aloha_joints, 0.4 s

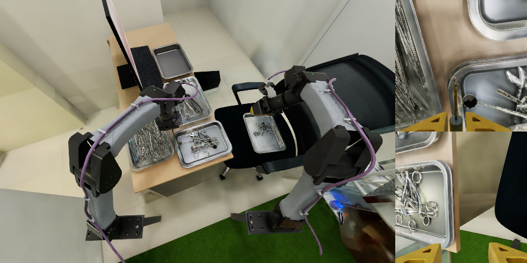R joints -8 116 104 -72 -35 -18, 419 -272 166, 16 55 -82, 25 -82 -51, 29. L joints -31 122 108 -69 -3 -42, 386 92 115, 13 -1 -99, 20 -98 4, 8. Camera 48 -9 736, 45 -2 -89, -3 -100 0
[-0.534, 2.136, 1.893, -1.204, -0.058, -0.729, 0.08, -0.133, 2.029, 1.820, -1.257, -0.604, -0.310, 0.31]

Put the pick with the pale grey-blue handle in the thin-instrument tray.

[-0.381, 2.086, 1.800, -1.143, 0.007, -0.652, 0.03, -0.133, 2.029, 1.820, -1.257, -0.604, -0.310, 0.30]
